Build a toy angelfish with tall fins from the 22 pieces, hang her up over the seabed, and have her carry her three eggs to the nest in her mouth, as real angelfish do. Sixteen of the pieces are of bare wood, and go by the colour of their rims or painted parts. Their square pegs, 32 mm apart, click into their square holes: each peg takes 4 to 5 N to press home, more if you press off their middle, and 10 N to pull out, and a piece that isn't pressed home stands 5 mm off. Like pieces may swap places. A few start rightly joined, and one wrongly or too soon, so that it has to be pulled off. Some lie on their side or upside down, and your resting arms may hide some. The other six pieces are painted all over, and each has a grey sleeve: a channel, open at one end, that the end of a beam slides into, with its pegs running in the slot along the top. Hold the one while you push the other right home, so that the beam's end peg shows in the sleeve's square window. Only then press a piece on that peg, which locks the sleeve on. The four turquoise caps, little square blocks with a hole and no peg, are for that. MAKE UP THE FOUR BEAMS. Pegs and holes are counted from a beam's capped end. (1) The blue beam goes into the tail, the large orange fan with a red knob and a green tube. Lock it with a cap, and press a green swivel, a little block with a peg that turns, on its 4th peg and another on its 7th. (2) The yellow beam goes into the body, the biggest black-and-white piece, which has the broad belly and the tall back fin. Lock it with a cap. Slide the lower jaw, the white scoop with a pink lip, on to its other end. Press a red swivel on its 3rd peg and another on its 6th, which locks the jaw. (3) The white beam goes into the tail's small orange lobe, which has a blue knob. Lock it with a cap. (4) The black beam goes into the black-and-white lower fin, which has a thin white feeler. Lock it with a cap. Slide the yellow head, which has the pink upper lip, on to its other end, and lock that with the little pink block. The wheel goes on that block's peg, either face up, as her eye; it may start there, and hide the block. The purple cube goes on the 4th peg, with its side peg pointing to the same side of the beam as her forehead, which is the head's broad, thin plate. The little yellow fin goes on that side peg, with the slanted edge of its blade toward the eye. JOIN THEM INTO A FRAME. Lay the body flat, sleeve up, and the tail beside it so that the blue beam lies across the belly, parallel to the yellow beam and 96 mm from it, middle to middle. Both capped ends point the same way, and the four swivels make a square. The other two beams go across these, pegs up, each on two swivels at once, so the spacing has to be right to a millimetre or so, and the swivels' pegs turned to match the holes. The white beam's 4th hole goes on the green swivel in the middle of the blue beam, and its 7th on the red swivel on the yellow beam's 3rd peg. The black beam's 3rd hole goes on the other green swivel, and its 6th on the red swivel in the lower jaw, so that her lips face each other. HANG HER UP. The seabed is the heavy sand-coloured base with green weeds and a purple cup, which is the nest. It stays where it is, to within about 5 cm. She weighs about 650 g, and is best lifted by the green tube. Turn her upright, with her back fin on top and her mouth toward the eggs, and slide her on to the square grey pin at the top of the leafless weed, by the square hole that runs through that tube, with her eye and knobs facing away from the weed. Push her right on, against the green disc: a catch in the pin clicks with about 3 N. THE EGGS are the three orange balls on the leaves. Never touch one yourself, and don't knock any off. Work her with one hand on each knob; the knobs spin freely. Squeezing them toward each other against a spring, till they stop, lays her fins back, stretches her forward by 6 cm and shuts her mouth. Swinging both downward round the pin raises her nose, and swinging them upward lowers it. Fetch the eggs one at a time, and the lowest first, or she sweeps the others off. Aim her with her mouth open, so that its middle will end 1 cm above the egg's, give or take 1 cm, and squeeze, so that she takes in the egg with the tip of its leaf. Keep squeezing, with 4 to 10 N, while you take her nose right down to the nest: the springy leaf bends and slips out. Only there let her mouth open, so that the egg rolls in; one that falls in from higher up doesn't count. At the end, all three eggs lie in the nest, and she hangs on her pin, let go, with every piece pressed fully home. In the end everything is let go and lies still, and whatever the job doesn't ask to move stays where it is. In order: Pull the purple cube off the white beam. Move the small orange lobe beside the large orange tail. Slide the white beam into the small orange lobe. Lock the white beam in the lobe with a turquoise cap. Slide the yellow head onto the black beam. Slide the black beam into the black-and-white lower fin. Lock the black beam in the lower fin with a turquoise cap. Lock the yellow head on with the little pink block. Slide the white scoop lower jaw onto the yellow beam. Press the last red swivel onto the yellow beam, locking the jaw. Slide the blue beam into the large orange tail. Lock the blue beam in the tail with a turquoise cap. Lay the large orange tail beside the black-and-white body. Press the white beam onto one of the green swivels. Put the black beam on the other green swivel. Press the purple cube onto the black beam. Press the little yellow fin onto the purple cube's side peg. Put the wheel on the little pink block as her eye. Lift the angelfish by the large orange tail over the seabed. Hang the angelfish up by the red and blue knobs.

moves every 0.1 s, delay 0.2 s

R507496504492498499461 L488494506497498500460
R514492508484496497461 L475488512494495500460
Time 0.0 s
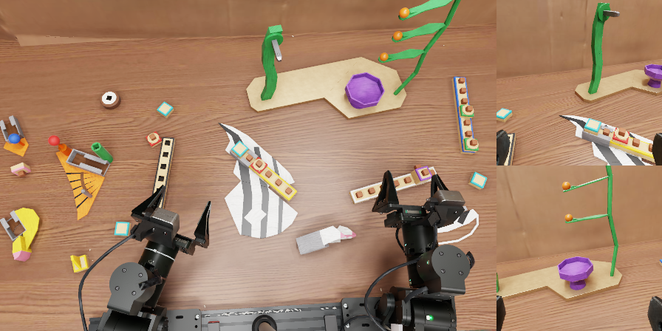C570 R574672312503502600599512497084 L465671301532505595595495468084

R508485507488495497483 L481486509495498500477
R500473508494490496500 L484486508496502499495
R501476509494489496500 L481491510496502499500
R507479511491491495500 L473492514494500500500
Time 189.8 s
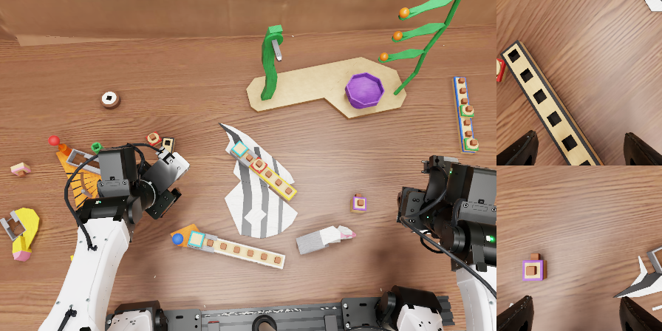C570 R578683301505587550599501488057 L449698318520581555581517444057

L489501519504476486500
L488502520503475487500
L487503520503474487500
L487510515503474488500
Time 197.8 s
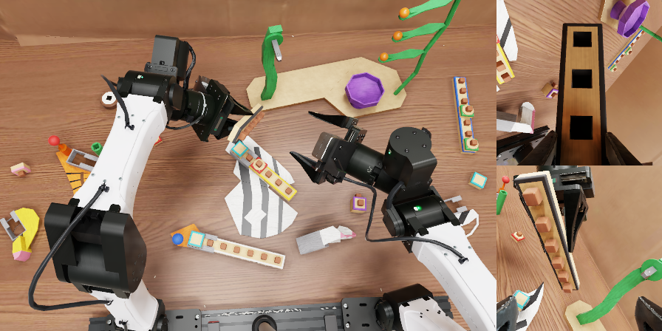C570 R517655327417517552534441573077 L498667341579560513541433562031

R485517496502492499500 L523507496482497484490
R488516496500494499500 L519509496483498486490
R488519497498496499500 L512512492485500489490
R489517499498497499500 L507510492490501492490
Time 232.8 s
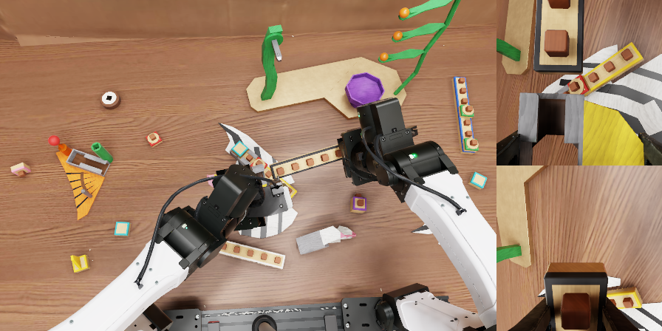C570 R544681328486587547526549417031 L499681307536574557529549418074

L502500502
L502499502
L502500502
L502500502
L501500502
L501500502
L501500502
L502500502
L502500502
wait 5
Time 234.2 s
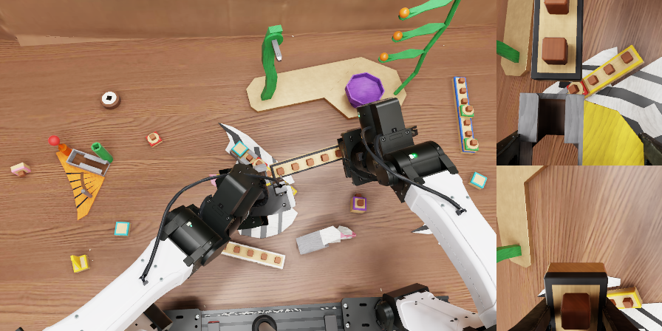C570 R544681328486587547527549417031 L500682308536574557529549418074

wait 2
L503500501
L507500502
L506500501
L506500501500500499490
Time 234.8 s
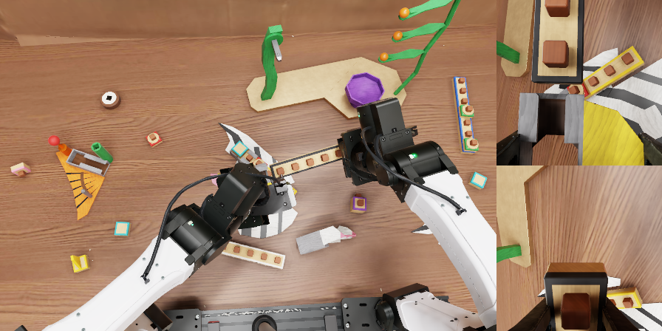C570 R544681328486587547527549417031 L501681309536574557529550418074

L506500501
L506500501
L508500501
R498500500 L510500502
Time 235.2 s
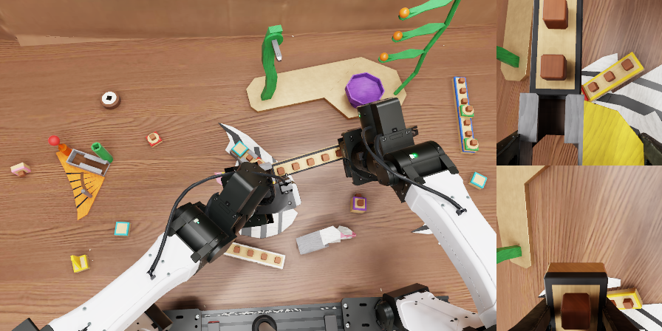C570 R545681328487587547526549417031 L503682309535574557529550418074

R497500500 L510499501
R496500499 L507499500
R495499499 L506497500
R495499499 L505497499500501497490
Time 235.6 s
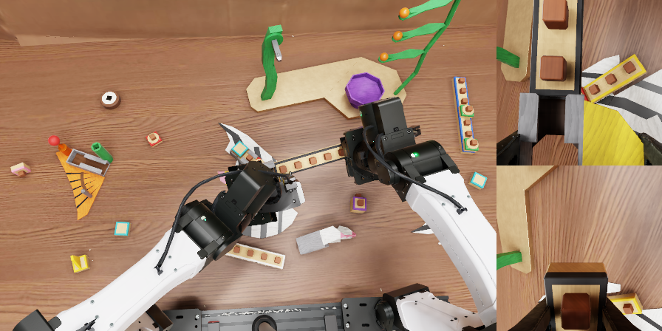C570 R546681328489587548526549417031 L504682310534574558529550419074

R495499499 L505497499500501497490
R494499498 L505497499
R495499498 L504498499
R495499498 L504498499
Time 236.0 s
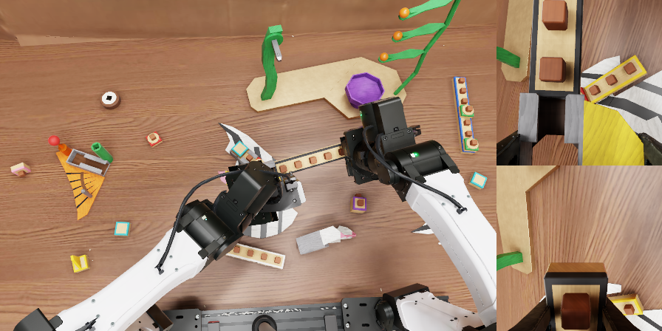C570 R546681329489587548526549417031 L504682310534574558529550419074

R495499498 L504498499
R495499498 L504498499
R495499498 L504498499
R495499498 L504498499
R497499498 L502499498
R497499499
R498499499
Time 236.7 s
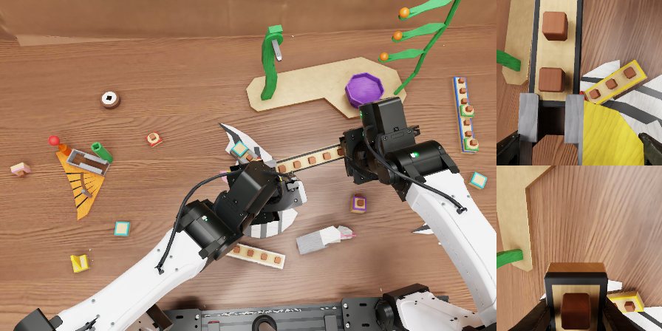C570 R545681328487587548525549417031 L505682310536573558530550419074

R498499499
R498499499
R498499499
R498499499
R498499499
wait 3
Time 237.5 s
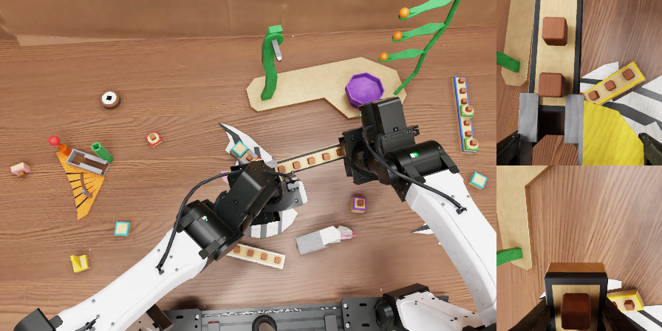C570 R545681328486587547526549417031 L505682310536573558530550418074

hold
R496499499500498501490 L505497502502502499490
R491499498499497503490 L511493504504504497490
R492499498499497503490 L516494506503504497490
R493499498500497502490 L520495507503503498490
R493499498500497502490 L525494508503503498490
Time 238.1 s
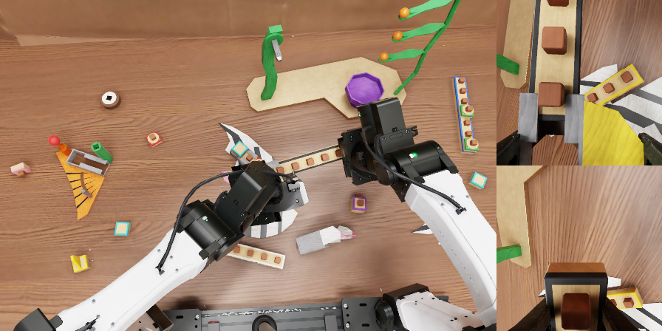C570 R544681328486587547526549417031 L506682310537573558530549418074

R491499498499497503490 L528493508503503498490
R490499497499496504490 L529492508503503497490
R489499497499496505490 L530491508502503497490
R486499496498496506490 L532489508503503497490
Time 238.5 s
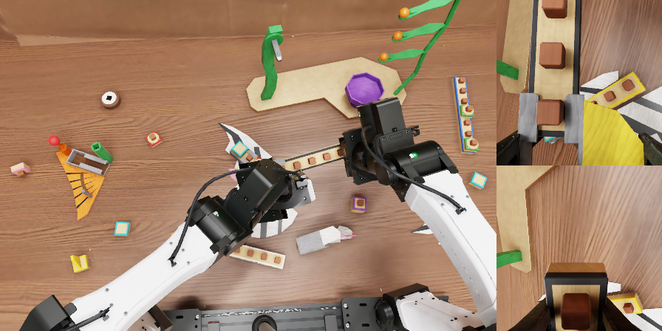C570 R546681329490587548527549417031 L510683312536573557530549418074

R482499495498495508490 L534487509504504497490
R468500492497491512490 L535482507505505494490
R456500488495487517490 L537476505506507491490
R454500488495487518490 L539471504507508488490
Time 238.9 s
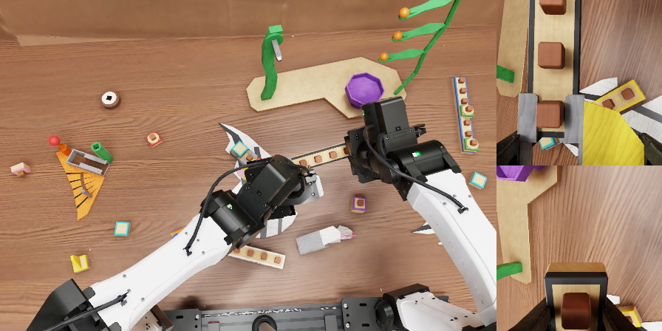C570 R550681330495587549527549417031 L513685314534575557530549418074

R454500488495487518490 L544468504508509486490
R455501487494487518490 L543468504507510486490
R454501486494487518490 L542468502507510486490
R457501487494488517490 L535472500506509489490
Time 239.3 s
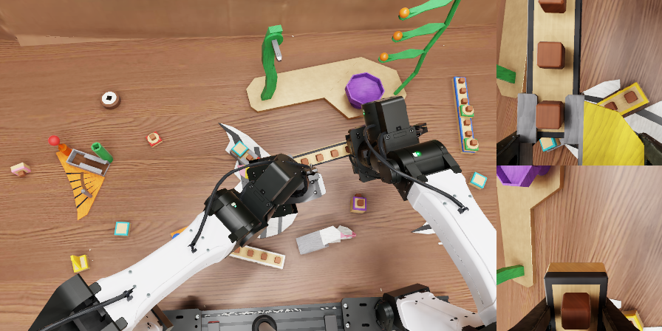C570 R550681330496586551527550418031 L514685315534574558530550419074

R461501488494489516490 L530475499505508491490
R464501488495490515490 L527477499504507493490
R465501489495491514490 L526478499504507493490
R467501489495491514490 L524480499504506494490
R470501490496492513490 L522481499504506495490
R471501491496493512490 L519483499503506495490
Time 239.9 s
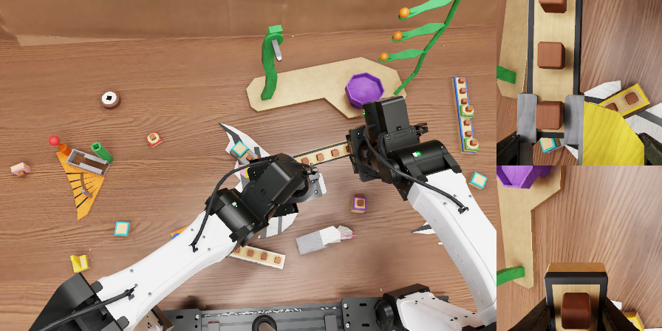C570 R550681330496586551527550418031 L514685314533574558531550419074

R474501491496494511490 L517484499503505496490
R476501492496494510490 L515486499503505497490
R476501492497494510490 L515486499503505497490
R476500493497494510490 L515486499503505497490
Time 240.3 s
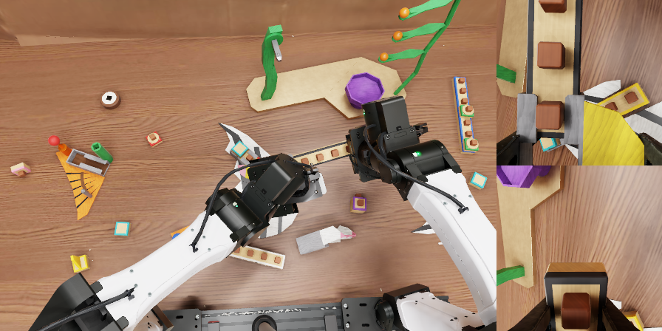C570 R550681330496586550527550417031 L514685314533575558531550419074

R476501492497494510490 L515486499503505497490
R476501492497494510490 L515486500503505496490
R476501493497494510490 L515487500503505496490
R476501493497494510490 L515487500503505496490
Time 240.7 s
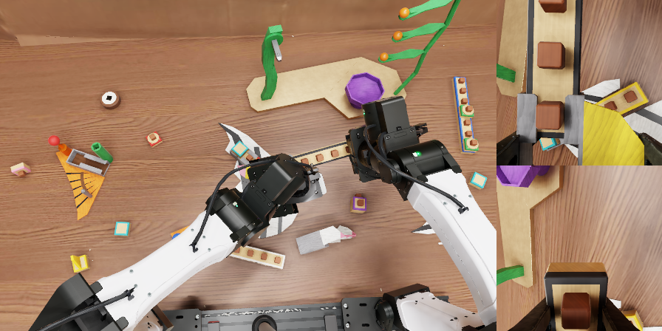C570 R550681330496586550527549417031 L514685314533575558530549419074

R476501493497494510490 L515486500503505496490
R476501493497494510490 L515487500503505496490
R476501492497494510490 L515487500503505496490
R476501492497494510490 L515487499503505496490
R476501493497494510490 L515487500503505496490
R476501493497494510490 L515486500503505496490
R476500493497494510490 L515487500503505496490
R476501492497494510490 L515487500503505496490
R500500500500500500490 L500500500500500500490
hold
hold
hold
hold
L500500500
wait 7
R500500500
hold
hold
hold
hold
hold
hold
R495501499499498502490 L507496501501502498490
R491501498499497503490 L513492502502503496490
R494501499 L515494503501502497490
R496501499 L517494505
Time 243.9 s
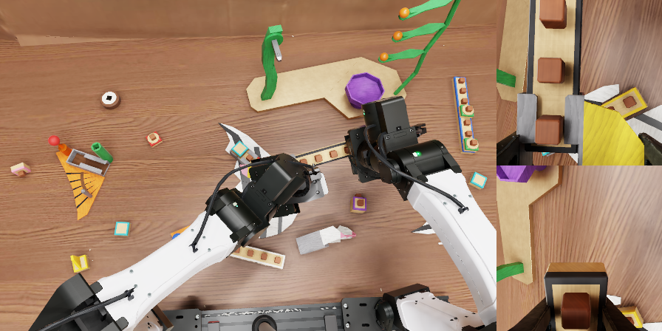C570 R549681330493587549526549417031 L515684314535574558530549418074

R496501499 L522494506
R495501499 L526493507
R496501499 L527492507
R496501499 L527492506
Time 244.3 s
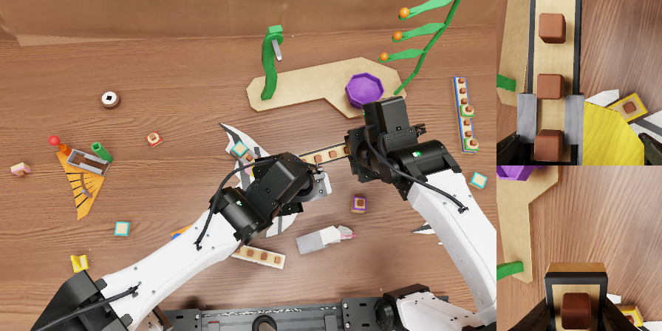C570 R549681330493587549526549417031 L518684315536574557529549418074

R495501499 L522492505
R494501499500497501490 L518491504
R493501498499497502490 L517490503501501497490
R493501498499497502490 L518489503501501496490
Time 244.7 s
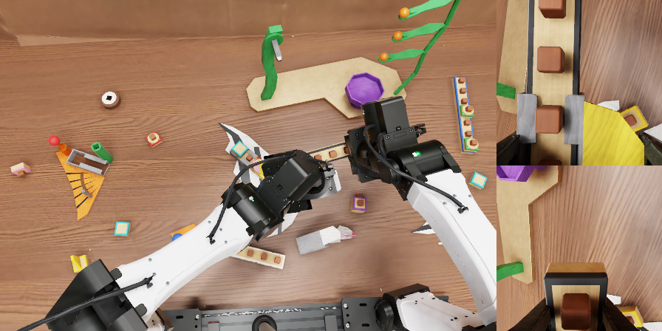C570 R549681330494587550526549417031 L521684316535574558529550418074

R492501498499497502490 L518489503501502496490
R493501498499497502490 L518489503501502496490
R492501498499497502490 L519489503501502495490
R491501498499496503490 L520488503502502495490
R493501498499497502490 L517490503501502496490
R495501499500498501490 L514492502501501497490
R497500499 L512493502500501498490
R498500500500499500490 L509495502500500499490
R500500500 L507496502
R501500500500500499490 L506497502500500500490
L506497501
L506497502
L506497502
L506497502
L506497502
L506497501
L506497502
L506497502
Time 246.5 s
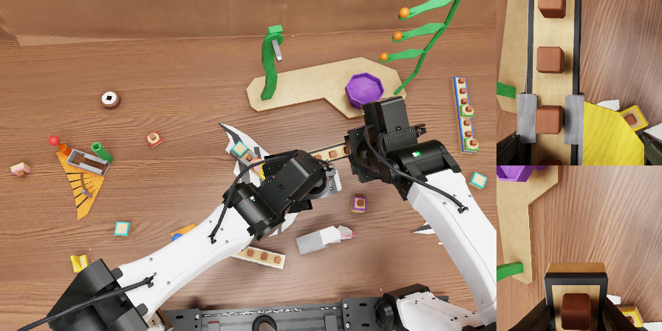C570 R549681330494587549526549417031 L521684316534574557529550418074

L506497502
L506497502
L506497502
L506497502
L505497502
L504497501
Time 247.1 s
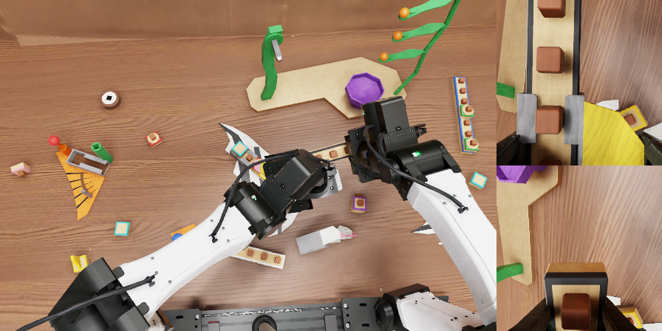C570 R550681330495587550526549417031 L521684316534575557529549418074

L503497501
R498500500 L503497501
R498500500 L503497501
R498500500 L503497501
R498500500 L503497501
R498500500 L503497501
R498500500 L503497501
R498500500 L503497501
R498500500 L503497501
R498500500 L503497501
R498500500500499501528 L502497501
R498500500500499501528 L502497501
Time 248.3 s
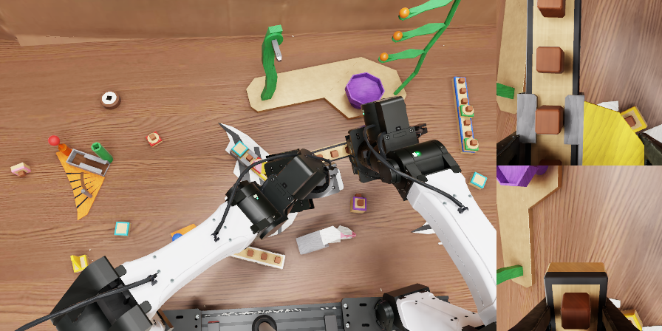C570 R550681330496587550527549417031 L522684316534575557529549418074

R498500500500499501522 L502497501
R506499503 L494506500
R509499503502503497500 L491509500498498503490
R511499504502504497500 L491510500498498503490
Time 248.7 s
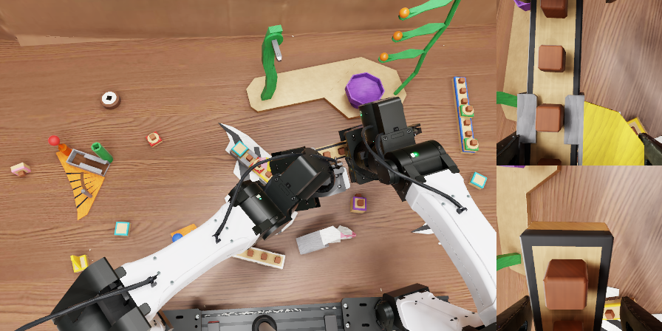C570 R546681329489587548528549417058 L525681317537572559530551419074

R511499504502504496500 L491509500498498503490
R512499504502505496500 L491510499498498503490
R512499504502505496500 L491510499498499503490
R512499504502505496500 L490511499498499503490
R513499504502505496500 L490511500498498503490
R513499504502505496500 L490511500498498503490
R513499505502505496500 L490511500498498503490
R513499505502505496500 L490511500498498503490
R513499504502505496500 L490511500498498503490
R513499505502505496500 L490511500497498503490
R513499504502505496500 L490511500497498503490
R513499505502505496500 L490511500498498503490
R513499505502505496500 L489511500498498503490
R513499505502505496500 L489511500498498503490
R513499505502505496500 L489511499497498503490
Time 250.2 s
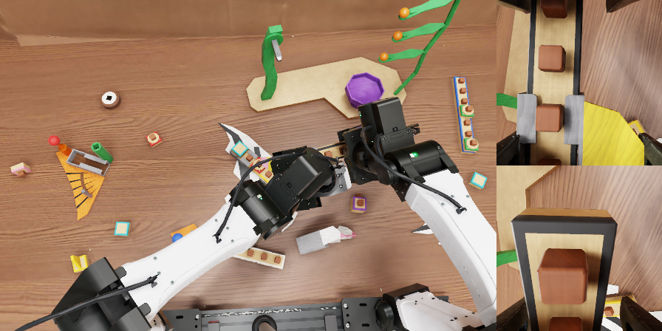C570 R546681328489587548529549418058 L525680317538572559530551419074

R513499505502505496500 L489511499497498503490
R513499504502505496500 L489511500498498503490
R510499504502504497500 L489511500498498503490
R507499503501503498500 L489511500498498503490
R506499502501503499500 L489511500498498503490
R505499502 L489511500498498503490
